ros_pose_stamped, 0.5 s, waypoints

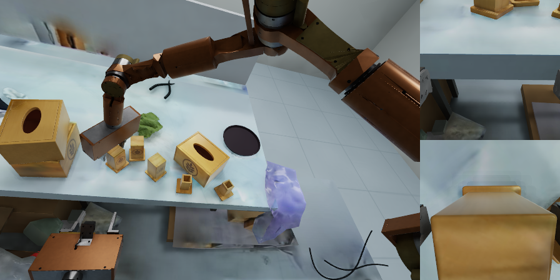R 756 -12 71, 15 9 -99, 56 -83 1, 62. L 570 46 34, 87 -32 -37, -34 -94 0, 70. Base. Head -27 53. Camera 332 -19 642, 52 -43 -74, -38 -89 26
right_pose: {position: {x: 0.7562, y: -0.0124, z: 0.0715}, orientation: {x: -0.952, y: -0.294, z: -0.083, w: 0.021}}
right_gripper: {position: 0.0622}
left_pose: {position: {x: 0.5696, y: 0.0460, z: 0.0344}, orientation: {x: 0.816, y: -0.143, z: 0.551, w: 0.098}}
left_gripper: {position: 0.0697}
base: {forward: 0.0000, left: 0.0000, turn_left: 0.000}
head: {pan: -0.477, tilt: 0.919}

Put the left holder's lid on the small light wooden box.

right_pose: {position: {x: 0.7538, y: -0.0106, z: 0.0718}, orientation: {x: -0.947, y: -0.308, z: -0.083, w: 0.022}}
right_gripper: {position: 0.0378}
left_pose: {position: {x: 0.5716, y: 0.0455, z: 0.0360}, orientation: {x: 0.815, y: -0.143, z: 0.553, w: 0.098}}
left_gripper: {position: 0.0696}
head: {pan: -0.475, tilt: 0.919}
